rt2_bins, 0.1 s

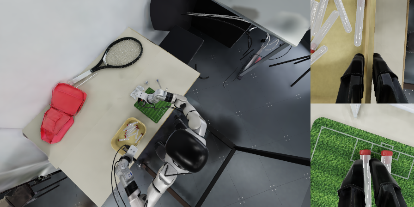R 376 -112 16, 49 17 -85, 31 -95 -1, 10. L 210 190 50, 12 -54 -83, -99 -8 -9, 5. Camera 162 23 880, 15 -19 -97, -79 -61 0

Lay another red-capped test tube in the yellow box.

0 128 129 129 127 127 130 255 128 128 128 128 128 128 255
